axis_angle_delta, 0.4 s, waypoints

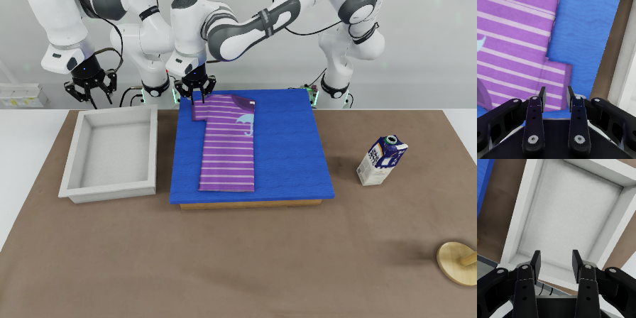R 403 -447 267, 0 0 -100, 48 -88 0, 42. L 288 -180 170, -1 -1 -100, 22 -98 1, 34. Camera 1051 -45 882, -58 1 -81, 0 100 1

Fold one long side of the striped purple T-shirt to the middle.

right position: -1.1 -1.8 1.0; rotation: -0.09 0.06 -0.99 3.8; gripper: 4.2
left position: -0.1 -1.9 -0.5; rotation: 0.39 -0.40 0.83 1.2; gripper: 3.4
